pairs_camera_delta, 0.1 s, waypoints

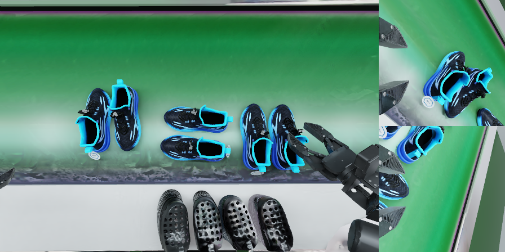R 327 13 615, -42 -61 67, 86 -51 7, 54. L -539 114 603, 35 -43 83, 77 64 1, 55. Camera 850, 0 -13 -99

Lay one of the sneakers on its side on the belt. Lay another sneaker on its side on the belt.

R: position x=+17 y=+17 z=+1 rotation rx=-1.5 ry=-0.9 rz=-10.1 grip=-1 | L: position x=+33 y=-11 z=+0 rotation rx=-6.7 ry=-9.0 rz=+8.8 grip=-1
